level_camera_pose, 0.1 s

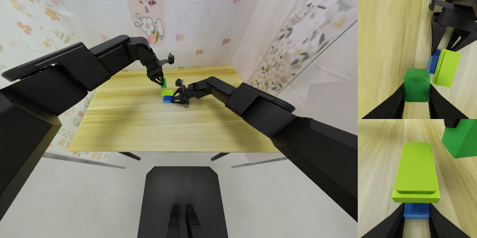R -37 450 396, -88 47 0, 0 0 100, 31. L -95 362 442, 28 96 3, 19 -2 -98, 30. Base. Camera 466, 0 86 50, 100 0 0
R491613349412547500500500600031 L476591361528596503519498402030 B500500500

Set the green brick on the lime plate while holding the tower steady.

R491613349412547500500500600024 L473589357529596502513498401024
